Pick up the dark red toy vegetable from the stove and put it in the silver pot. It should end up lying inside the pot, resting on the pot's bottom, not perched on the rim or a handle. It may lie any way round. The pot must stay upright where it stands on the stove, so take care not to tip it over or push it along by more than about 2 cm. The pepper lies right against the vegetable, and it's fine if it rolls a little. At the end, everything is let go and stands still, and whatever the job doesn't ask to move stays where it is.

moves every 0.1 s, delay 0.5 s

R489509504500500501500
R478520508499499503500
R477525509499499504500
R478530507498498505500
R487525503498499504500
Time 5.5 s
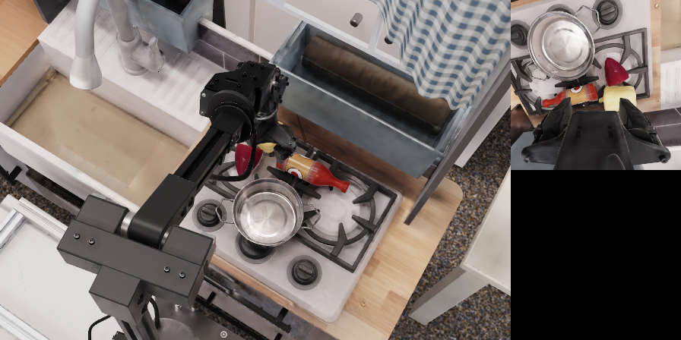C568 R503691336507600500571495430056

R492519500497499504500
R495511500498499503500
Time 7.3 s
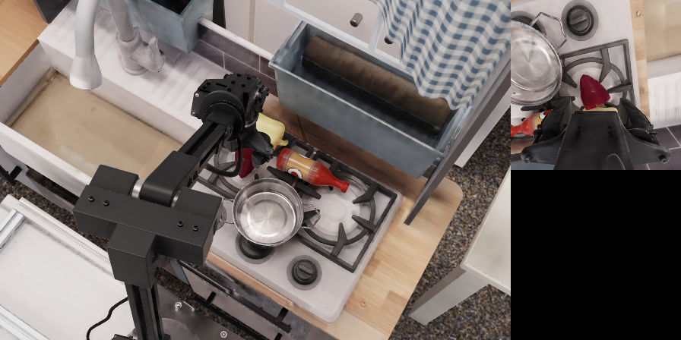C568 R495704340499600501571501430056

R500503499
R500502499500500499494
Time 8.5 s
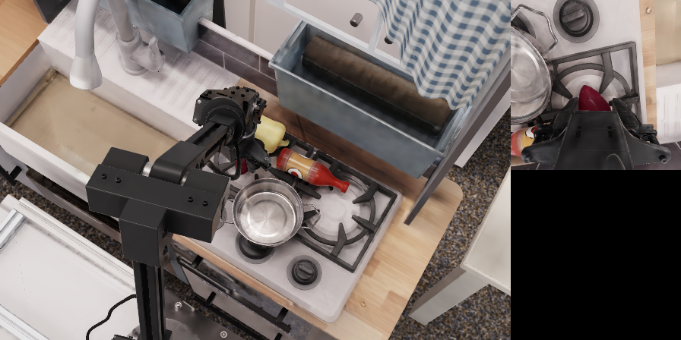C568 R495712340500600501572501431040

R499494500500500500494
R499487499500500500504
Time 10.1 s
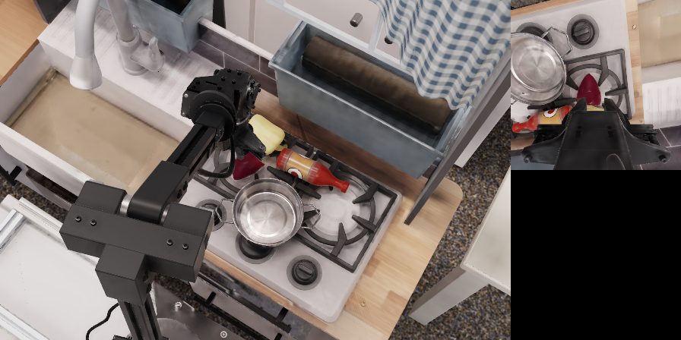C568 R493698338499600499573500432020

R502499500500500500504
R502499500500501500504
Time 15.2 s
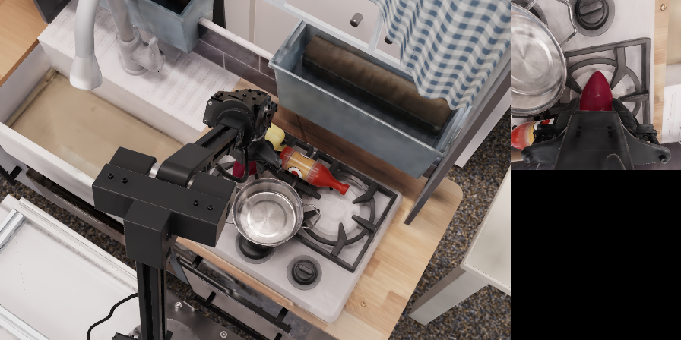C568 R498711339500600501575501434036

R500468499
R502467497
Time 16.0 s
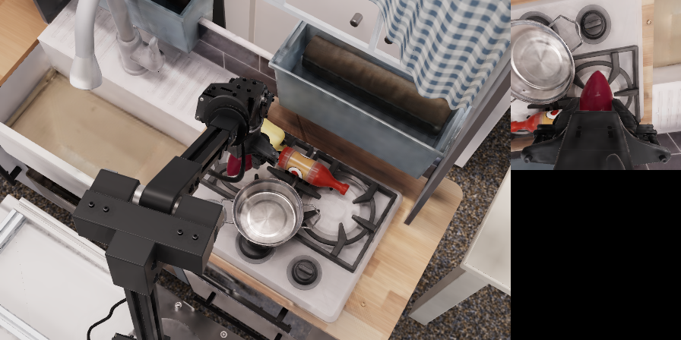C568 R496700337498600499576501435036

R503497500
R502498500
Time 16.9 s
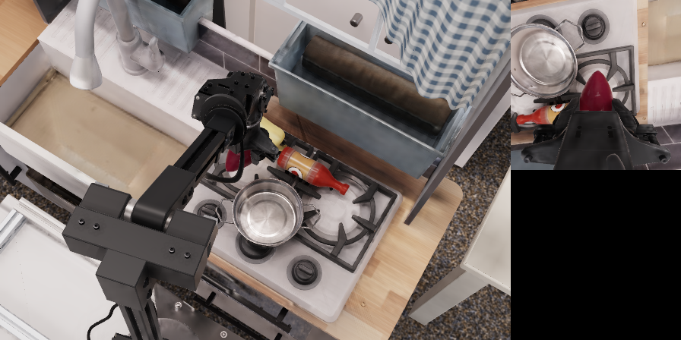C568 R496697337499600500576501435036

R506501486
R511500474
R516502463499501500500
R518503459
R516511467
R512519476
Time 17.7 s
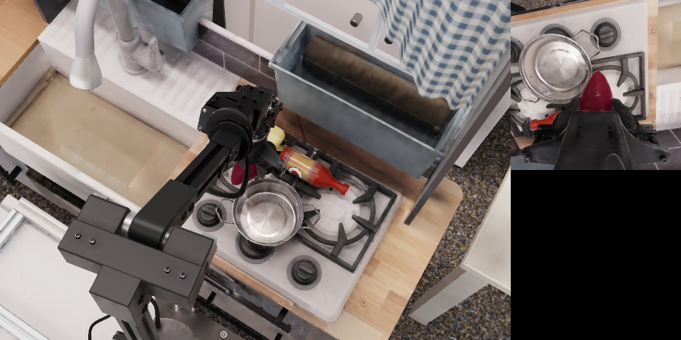C568 R499697330498600499575501434036

R500520498
R499516497
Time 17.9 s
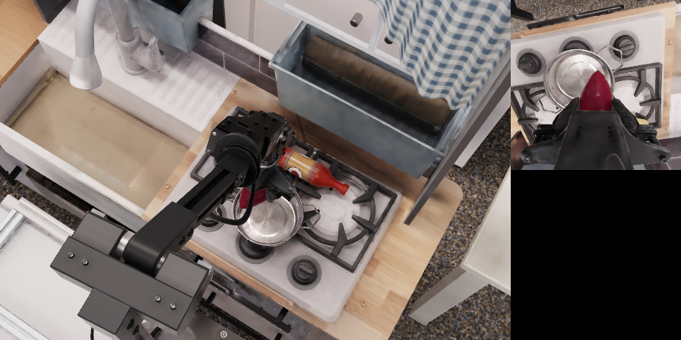C568 R503699321498600499574501433036

R500509498
R500505498
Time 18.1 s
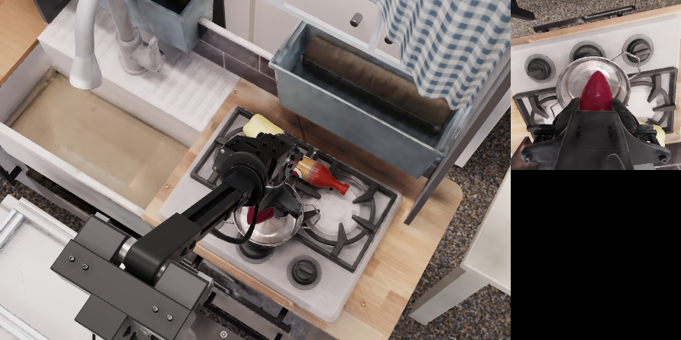C568 R504702318499600501574501432036

R500503499
R500504499
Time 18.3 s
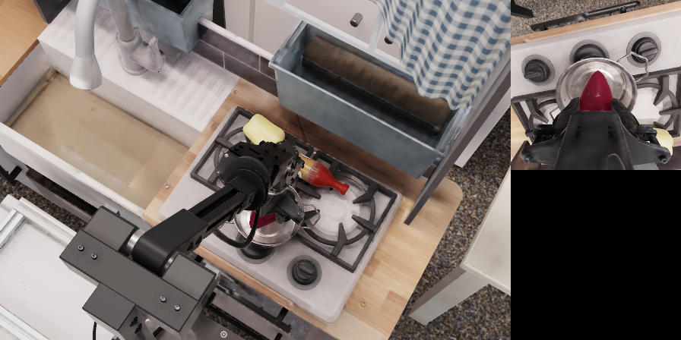C568 R504706318499600501574501432036

R500503499
R500502499
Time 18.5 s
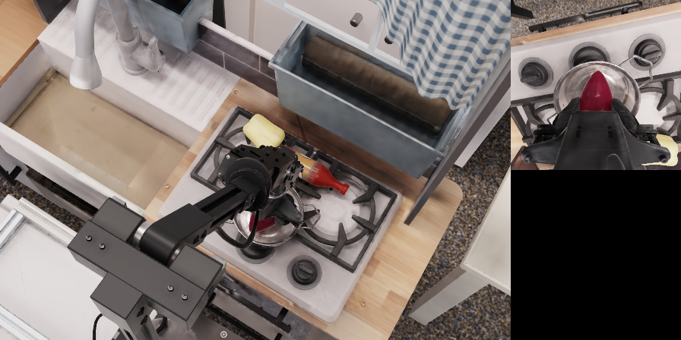C568 R504707318499600501574501432036

hold
hold
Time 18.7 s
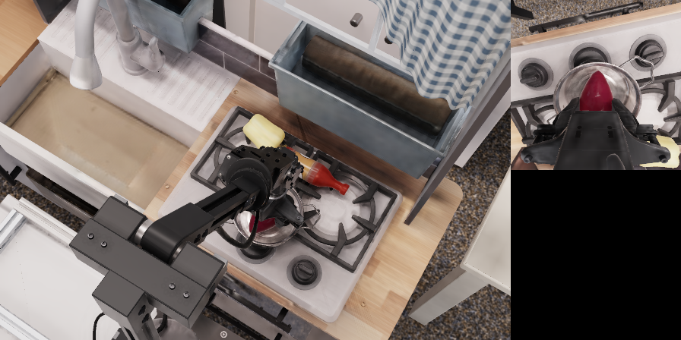C568 R504707318499600501574501432036

hold
hold
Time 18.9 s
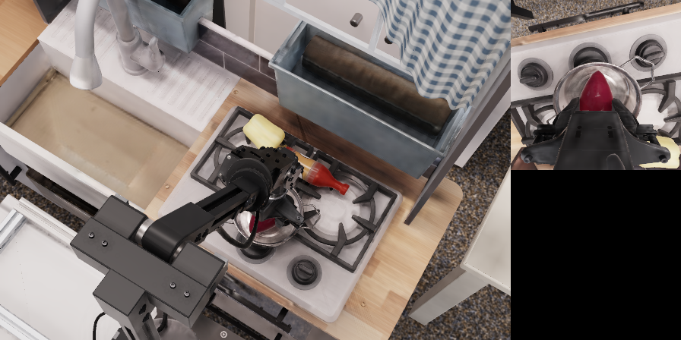C568 R504707318499600501574501433036

R500501500500500500514
R500500500500500500511
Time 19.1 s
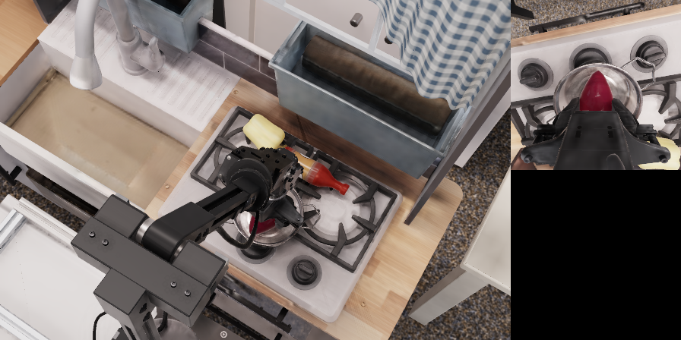C568 R504708318499600500574501433036

R499500500500500500506
hold
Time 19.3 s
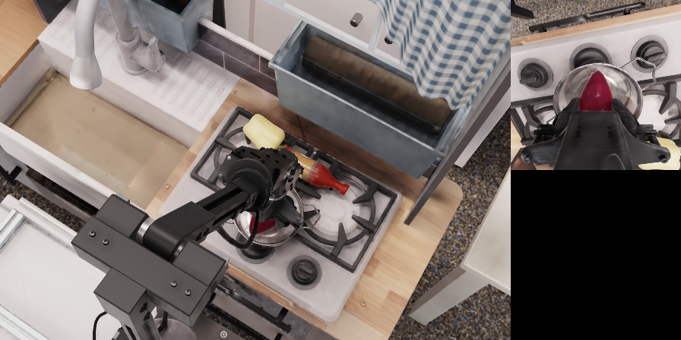C568 R504708318499600500574501433036

hold
hold
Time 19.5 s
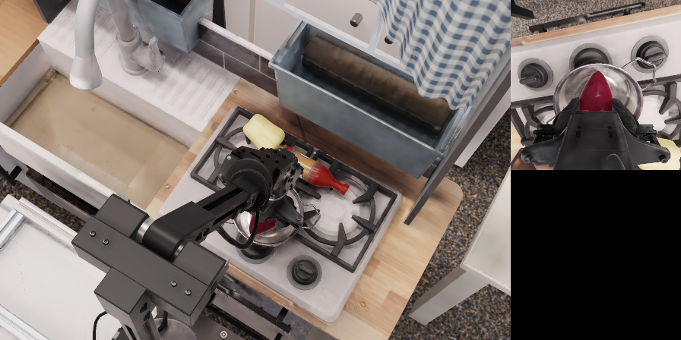C568 R504708318499600500574501433038

R500492501
R501484501
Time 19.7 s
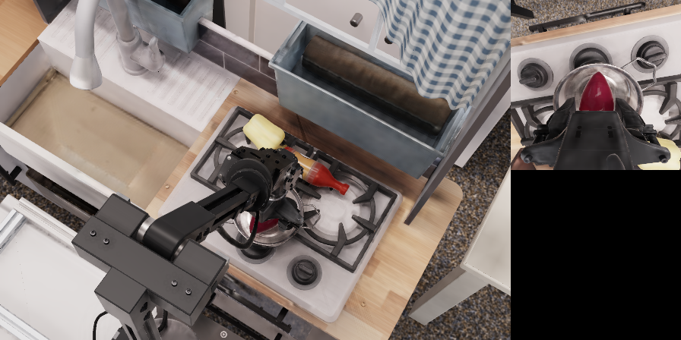C568 R504708318499600500574501433047

R501473501
R502462503
R502464504
R501469504
R501482502
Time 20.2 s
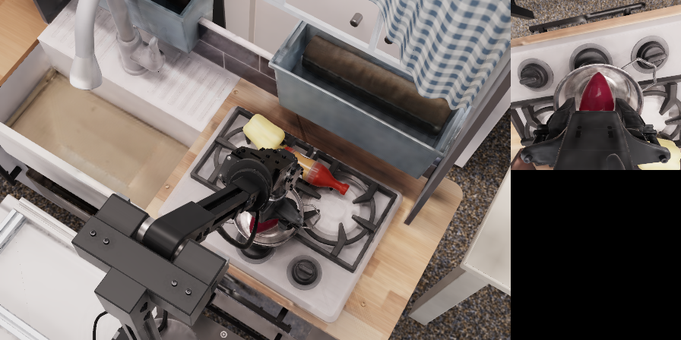C568 R504707317499600499574501433047

R501492502
R500496501
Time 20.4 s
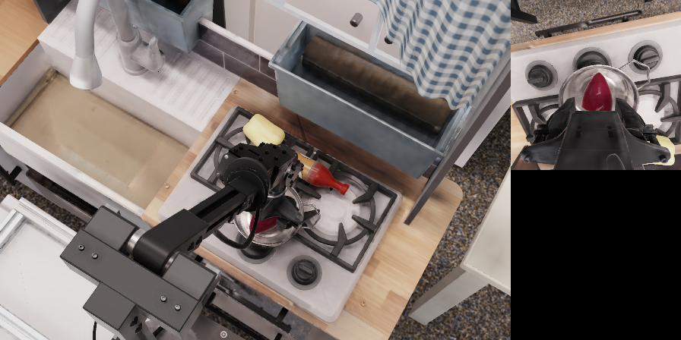C568 R504700317498600498574500433047

R500497500
R500497500
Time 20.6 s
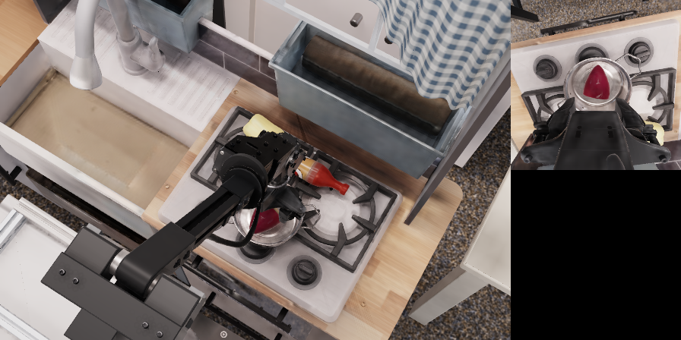C568 R504696317498600499574501433047

R499497500
R500497501
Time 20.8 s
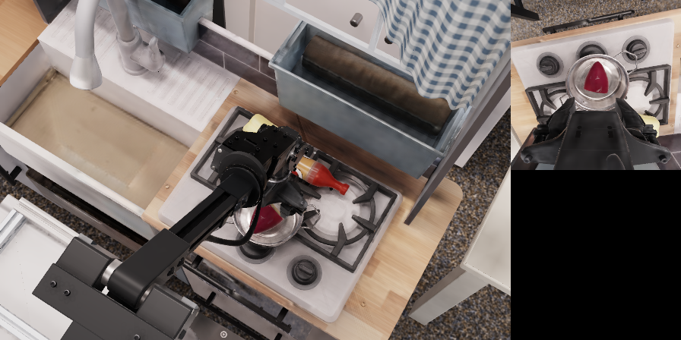C568 R505693318499600500575501433047

R500498501
hold
hold
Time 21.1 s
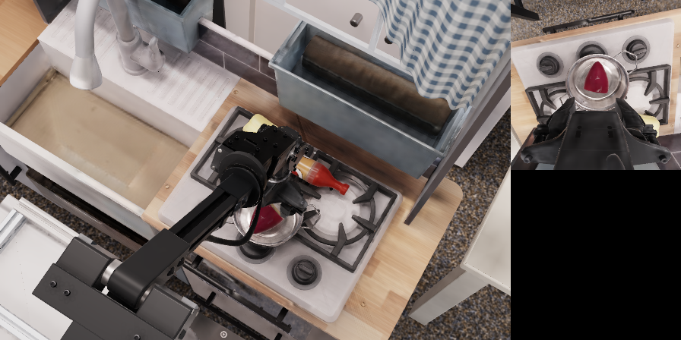C568 R504693318499600500575501433047

hold
hold
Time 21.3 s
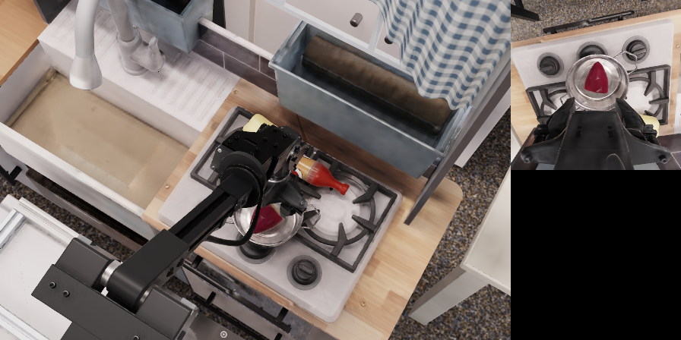C568 R504693318499600500575501433047

hold
hold
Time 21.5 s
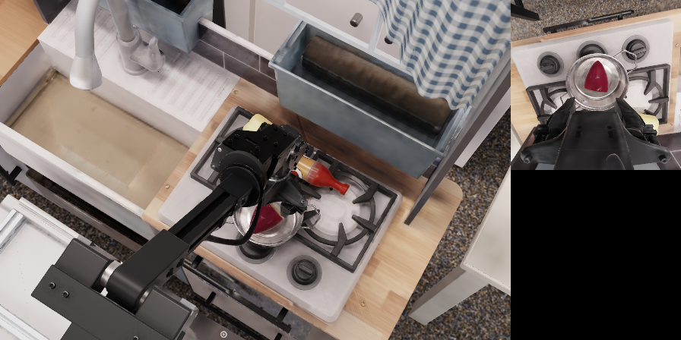C568 R505693318499600500575501433047

hold
hold
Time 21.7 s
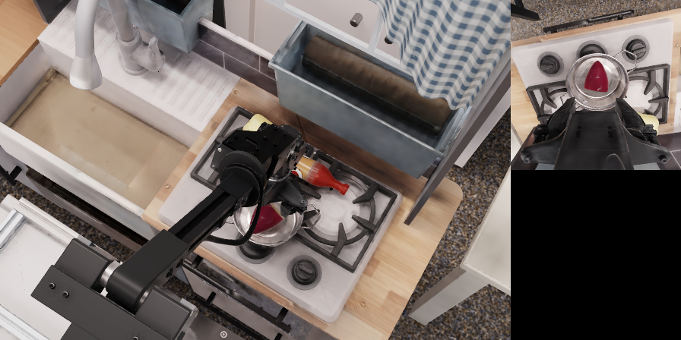C568 R505693318499600500575501433047

hold
hold
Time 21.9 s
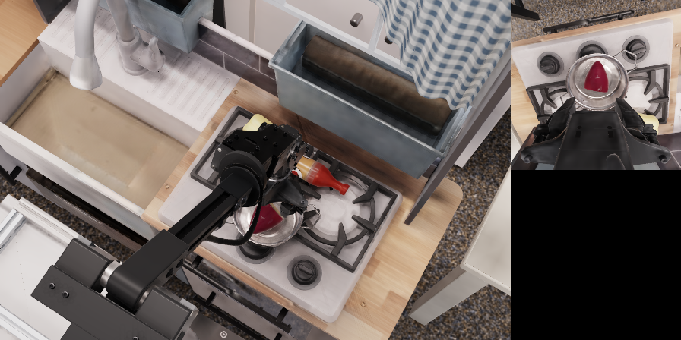C568 R505693318499600500575501433047

hold
hold
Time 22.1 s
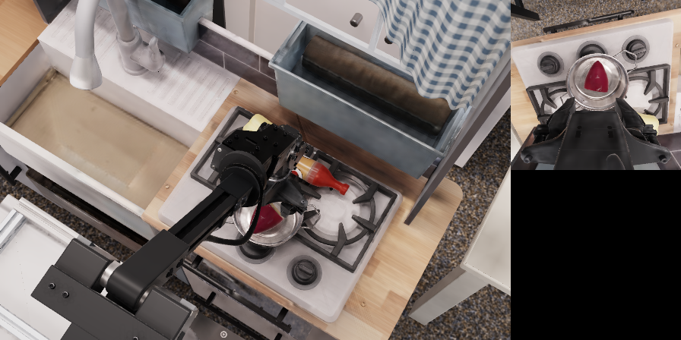C568 R505693318499600500575501433047

hold
hold
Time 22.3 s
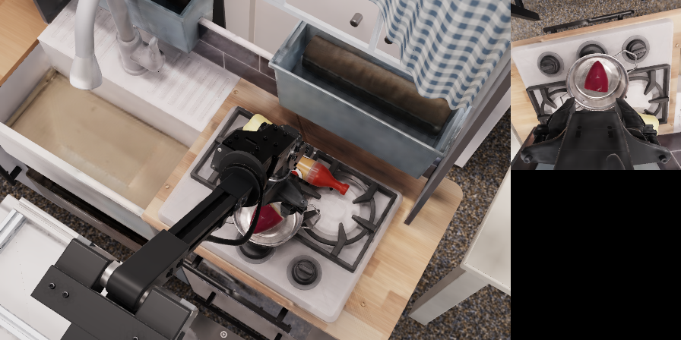C568 R505693318499600500575501433047

done
